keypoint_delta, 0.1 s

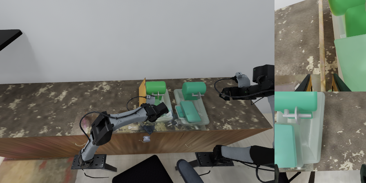R 515 521 374, 2 87 50, 100 -3 1, 98. L 35 694 418, -19 59 78, 96 29 1, 25. Camera 838, -2 79 62, 100 3 0

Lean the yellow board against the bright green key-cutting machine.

R500500500500500500500499500 L507483476505503498496501498
